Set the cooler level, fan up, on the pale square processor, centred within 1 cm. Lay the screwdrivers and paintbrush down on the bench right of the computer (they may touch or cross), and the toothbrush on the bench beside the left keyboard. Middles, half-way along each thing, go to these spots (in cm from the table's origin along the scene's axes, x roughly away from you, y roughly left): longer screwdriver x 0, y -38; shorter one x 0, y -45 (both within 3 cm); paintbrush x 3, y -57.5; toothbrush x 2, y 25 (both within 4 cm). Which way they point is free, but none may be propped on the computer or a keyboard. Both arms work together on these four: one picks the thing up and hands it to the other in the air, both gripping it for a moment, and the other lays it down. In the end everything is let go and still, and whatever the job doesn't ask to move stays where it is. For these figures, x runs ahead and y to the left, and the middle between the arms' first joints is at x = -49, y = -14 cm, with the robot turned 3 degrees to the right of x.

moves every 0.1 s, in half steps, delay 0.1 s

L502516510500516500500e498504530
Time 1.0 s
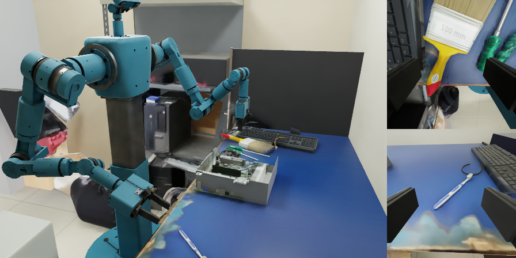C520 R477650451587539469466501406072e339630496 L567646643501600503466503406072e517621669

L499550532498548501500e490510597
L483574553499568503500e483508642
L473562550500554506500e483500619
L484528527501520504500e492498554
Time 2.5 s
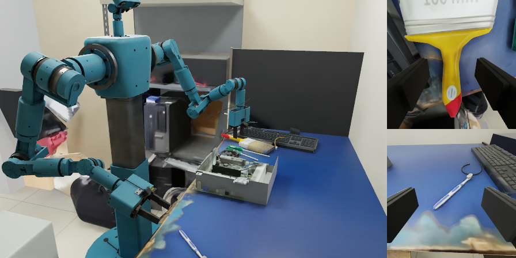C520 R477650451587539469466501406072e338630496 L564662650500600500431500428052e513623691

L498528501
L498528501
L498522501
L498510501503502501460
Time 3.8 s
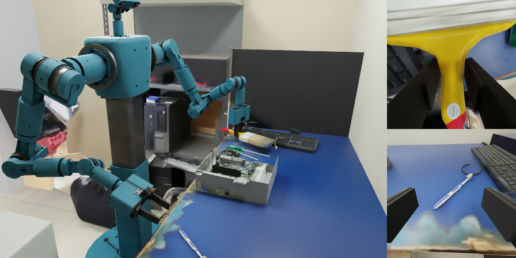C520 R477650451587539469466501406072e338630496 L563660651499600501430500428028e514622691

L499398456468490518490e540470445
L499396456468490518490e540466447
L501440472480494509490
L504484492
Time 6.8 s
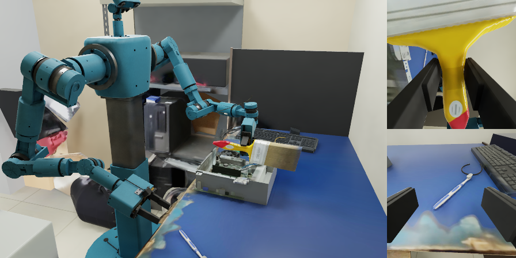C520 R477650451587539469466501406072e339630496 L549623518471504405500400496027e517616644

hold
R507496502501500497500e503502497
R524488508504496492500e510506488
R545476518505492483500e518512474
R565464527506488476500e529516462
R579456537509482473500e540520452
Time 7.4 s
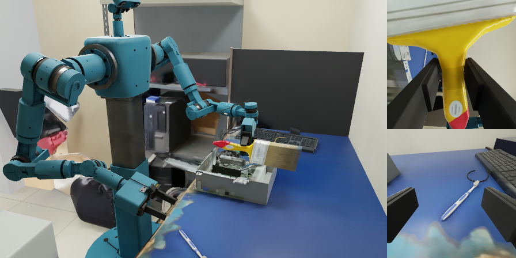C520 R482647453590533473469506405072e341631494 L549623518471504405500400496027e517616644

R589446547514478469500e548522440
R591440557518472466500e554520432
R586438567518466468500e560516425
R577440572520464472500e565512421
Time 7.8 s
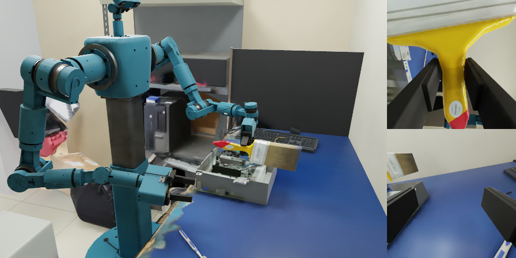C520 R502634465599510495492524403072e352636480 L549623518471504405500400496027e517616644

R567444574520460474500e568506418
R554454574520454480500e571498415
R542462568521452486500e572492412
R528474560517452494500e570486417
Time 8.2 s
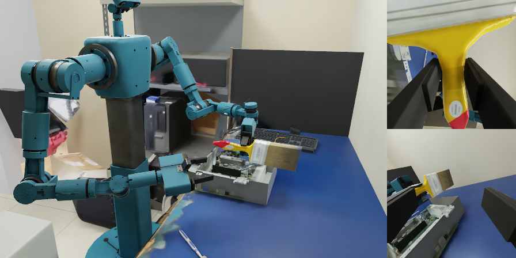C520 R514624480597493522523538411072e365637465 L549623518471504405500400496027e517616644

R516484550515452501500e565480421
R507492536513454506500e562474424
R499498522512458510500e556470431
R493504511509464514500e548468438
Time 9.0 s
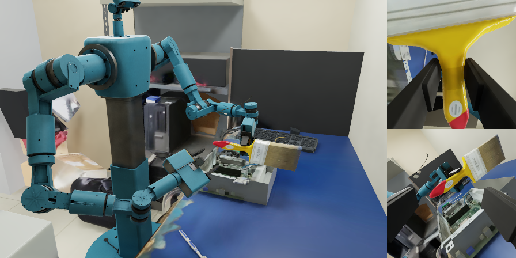C520 R515621493568491572562560449072e387627437 L549623518471504405500400496027e517616644

R496502495500492506500e512488485
Re504496494
hold
hold
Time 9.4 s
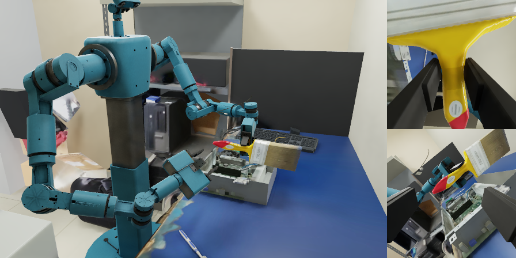C520 R514622492563494577562564454072e390624434 L549623518471504405500400496027e517616644

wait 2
R504502501501500502500e505500502
R515504507506496506500e520504508
R529504515511492513500e541508515
R541504526516490520500e559510523
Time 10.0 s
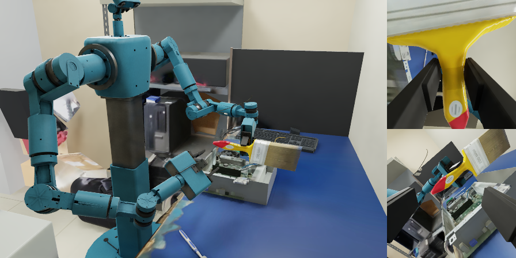C520 R516623493562494578560568457072e394625435 L549623518471504405500400496027e517616644

R551504535520486525500e577510530
R556504544522482530500e589506536
R558500554523480534500e597500539
R556496561522478537500e601492544
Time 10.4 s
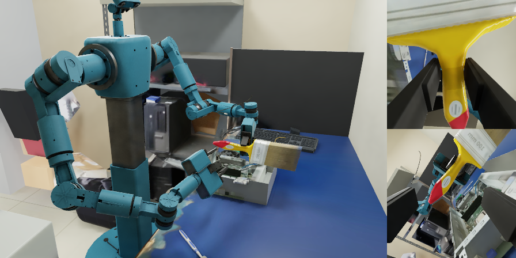C520 R527625501554495584547585475072e410626441 L549623518471504405500400496027e517616644

R554494566520476537500e604486546
R548490568516476539500e600478547
R538488569514478540500e588476545
R531486563511480536500e576474541
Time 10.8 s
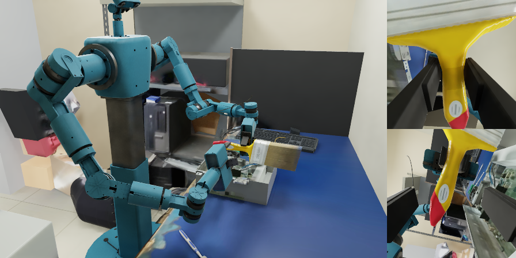C520 R537624514540496592521598495072e430623450 L549623518471504405500400496027e517616644

R522490554508482529500e564474536
R515490541506486521500e548478527
R507494525503492514500e527488516
R503496509e508496505
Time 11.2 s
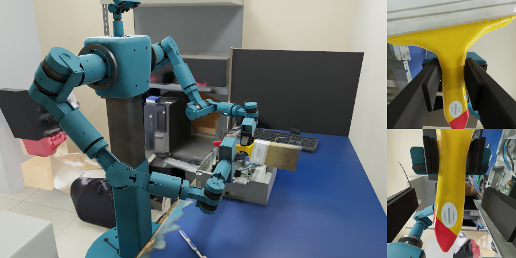C520 R541623524530498595501600502072e442618457 L549623518471504405500400496027e517616644

hold
hold
hold
hold
R500500500500500500460
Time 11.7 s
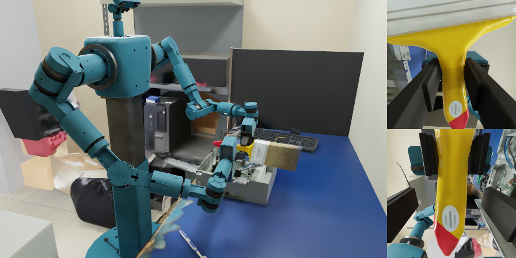C520 R541622525529498596500600502072e443618457 L549623518471504405500400496027e517616644

R500500500500500500460
R500500500500500500460
R500500500500500500460
R500500500500500500469
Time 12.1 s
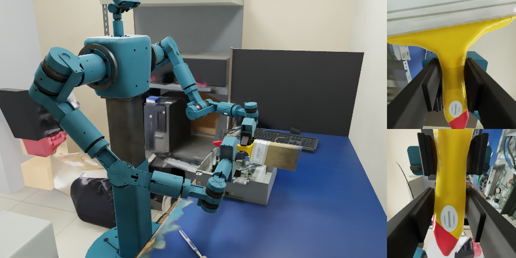C520 R541623525529499596500600502032e443618457 L549623518471504405500400496027e517616644

R500500500500500500469
R500500500500500500469
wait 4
L500500500500500500540
L500500500500500500540
L500500500500500500540
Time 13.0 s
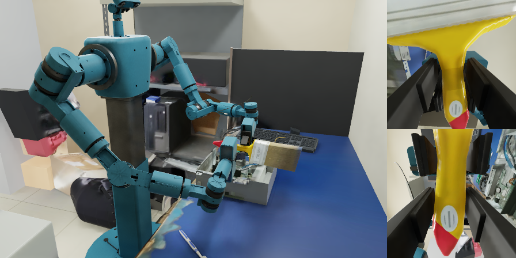C520 R541623525529499596499600502032e443618457 L549623518471504405500400496040e517616644

L500500500500500500524
L500498500500500500509
hold
hold
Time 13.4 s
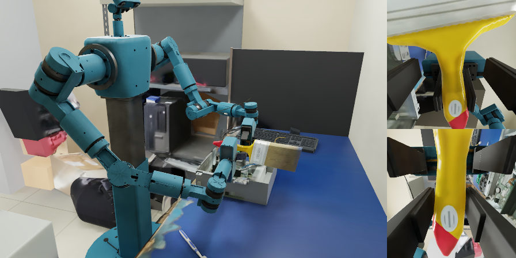C520 R541623525529499596499600502032e443617456 L549623518471504405500400496072e517616644

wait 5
R495502493489498500490e499492485
R482510474465492502490e498472448
R468522441438490505490e495448408
R465534404421496505490e486428386
R469538379420506501490e478422385
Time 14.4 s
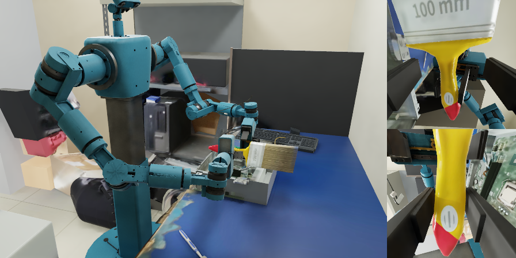C520 R535626517523531592496595469032e443610445 L549623518471504405500400496072e517616644

R476530379432510499490e472430406
R486518414457508499490e482454443
R496504465483504500490e492480477
R499500492
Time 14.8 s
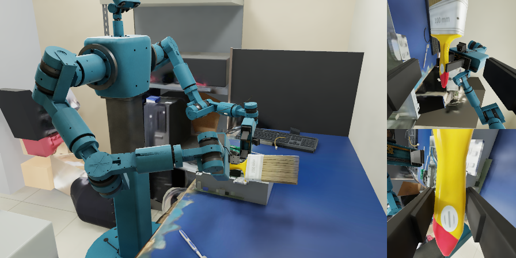C520 R531632497527565571493575434032e439598428 L549623518471504405500400496072e517616644

hold
hold
hold
R492512496497500503490e497502499
R470542483486502514490e495502498
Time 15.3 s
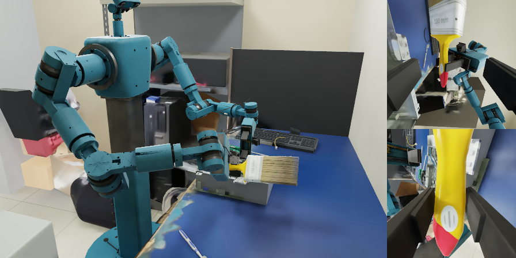C520 R531632497527566570493574433032e439598428 L549623518471504405500400496072e517616644

R447574464472508527490e492502495
R431594438459514534490e491500493
R421600411449518535490e488500491
R425592391444526533490e488500491
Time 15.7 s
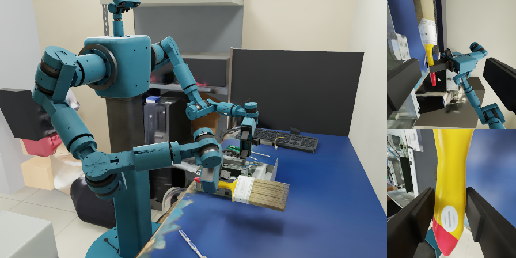C520 R519648486516586549474552419032e437598427 L549623518471504405500400496072e517616644

R434572383444532527490e489500493
R447550387449532518490e489500493
R462530407460526512490e492500495
R478514444477516506490e495500498
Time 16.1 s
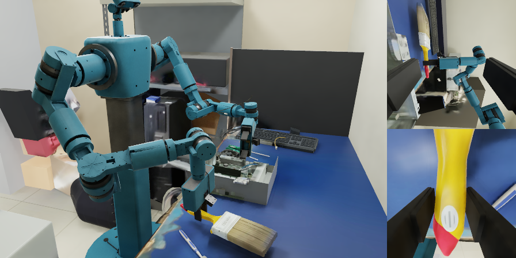C520 R506663462505599510448511415032e435598425 L549623518471504405500400496072e517616644

R493504481492506501490e497500499
hold
hold
hold
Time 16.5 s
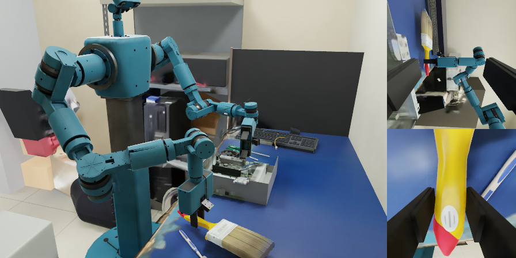C520 R504664458503600503444504417032e434598425 L549623518471504405500400496072e517616644

hold
R499512498
R498524501
R498528501
R498522501
R498512501500498500514
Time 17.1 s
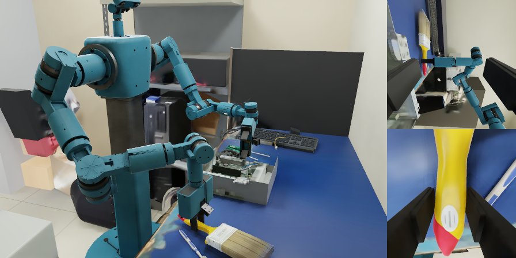C520 R504668457504600502443504418032e433599425 L549623518471504405500400496072e517616644

R500504500500498500514
R500500500500500500512
hold
hold
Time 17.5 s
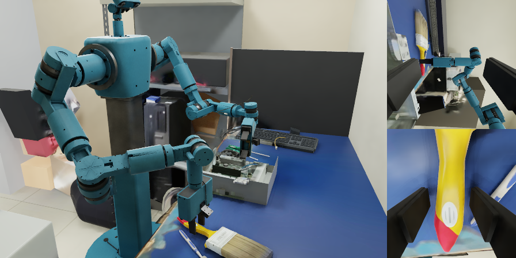C520 R503669457504600502444504417045e433600426 L549623518471504405500400496072e517616644

hold
R500454500500500500490
R500410500500500500490
R506438500e513488500
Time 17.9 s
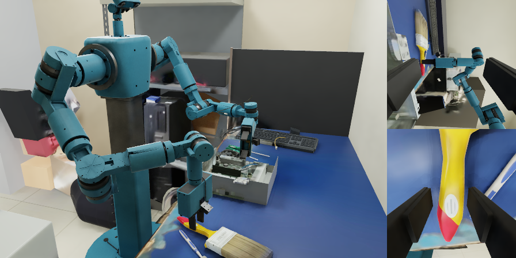C520 R503663458503600502444504417037e434599425 L549623518471504405500400496072e517616644

R504484501e505504507
R499502504
hold
hold
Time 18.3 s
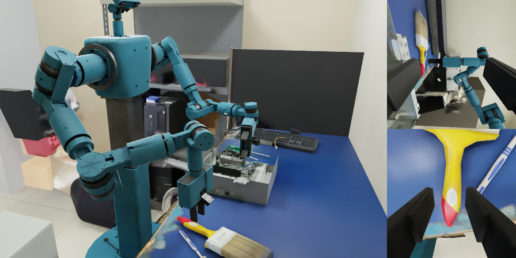C520 R504658457504600502444504417035e435598425 L549623518471504405500400496072e517616644

R501500496498504501500e499506504
R498500482497518499500e492526513
R491504469499534498500e481548524
R479514461501546502500e474562535
R467524461502552506500e474564539
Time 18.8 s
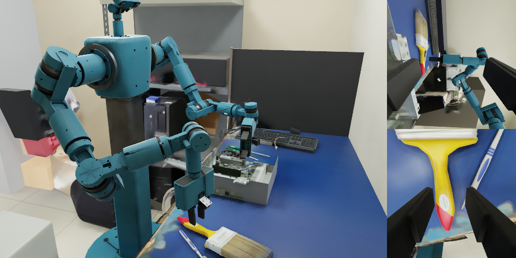C520 R502658451505600500430503429035e433604428 L549623518471504405500400496072e517616644

R461528467503546508500e475554537
R469520479502530506500e484536525
R488508496501512504500e493514511
hold
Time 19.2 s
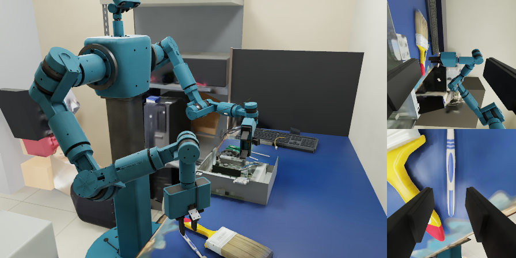C520 R496662445500600500413500451035e428613434 L549623518471504405500400496072e517616644

hold
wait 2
R498512501
R498524501
R499530503
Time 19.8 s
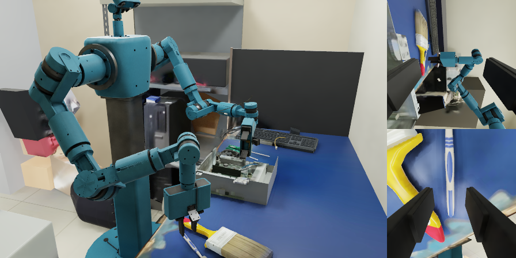C520 R495664445500600500412500452035e428614435 L549623518471504405500400496072e517616644

R499530503
R499528503500498500500
R497528503
R496516501
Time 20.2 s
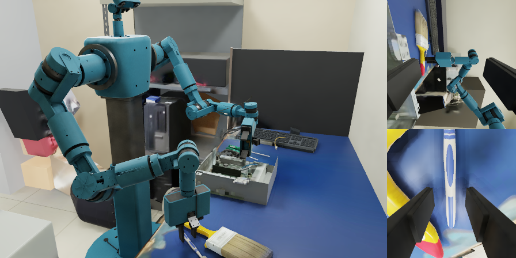C520 R495670446500600500413500451035e426616436 L549623518471504405500400496072e517616644

R498506501500500500465
R500500500500500500465
R500500500500500500477
R502500499500500500491
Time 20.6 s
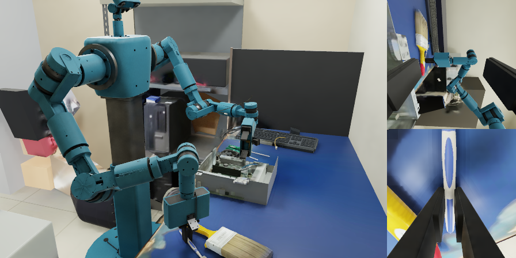C520 R495671446500600500413500451009e426616436 L549623518471504405500400496072e517616644

R500500500500500500491
R500500500500498500491
R500456500
R500410500
R514396514512496487492
R523398528524490479492
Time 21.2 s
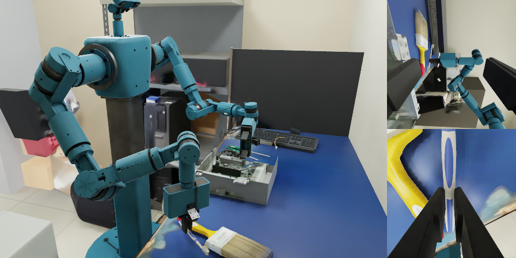C520 R496660447501600502414502450009e428613434 L549623518471504405500400496072e517616644

R522400532528488477492
R523400534528488477492
R513442519514492486492
R505484502
